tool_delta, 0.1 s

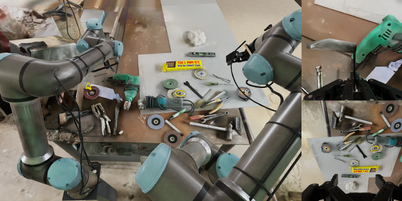R 360 535 539, -1 88 48, -100 -1 -1, 87. L -297 846 828, 0 100 1, 36 1 -93, 7. Camera 969, -1 83 55, 100 1 0

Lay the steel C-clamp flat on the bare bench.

L507493505500500499493
